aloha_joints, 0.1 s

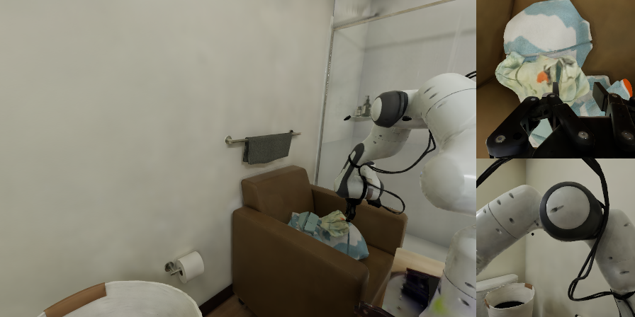R joints -60 55 1 -103 1 177 -79, 349 -605 -90, 16 -28 -95, -31 90 -32, 50. Camera 131 530 458, 64 -73 -24, -75 -66 1
[-1.051, 0.965, 0.013, -1.794, 0.011, 3.084, -1.376, 0.57]

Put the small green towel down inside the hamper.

[-0.969, 1.076, -0.061, -1.646, 0.026, 2.990, -1.282, 0.56]
